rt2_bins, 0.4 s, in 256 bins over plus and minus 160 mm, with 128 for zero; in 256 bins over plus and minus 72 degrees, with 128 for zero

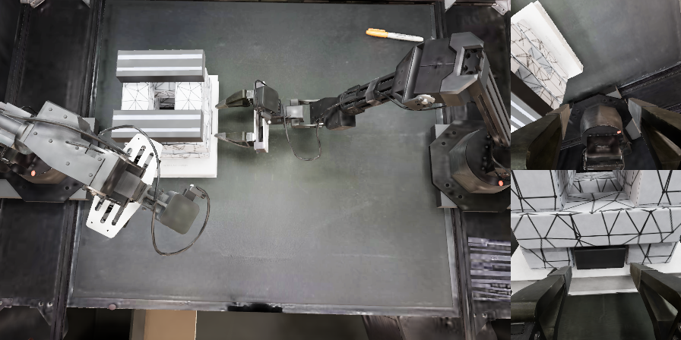R 86 97 52, -3 98 -18, 100 3 0, 61. L -109 214 256, 9 13 -99, -91 42 -2, 61. Camera -230 6 941, 23 1 -97, 2 -100 -1

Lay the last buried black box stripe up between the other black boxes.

0 127 137 128 128 128 128 0 128 128 128 128 128 128 0
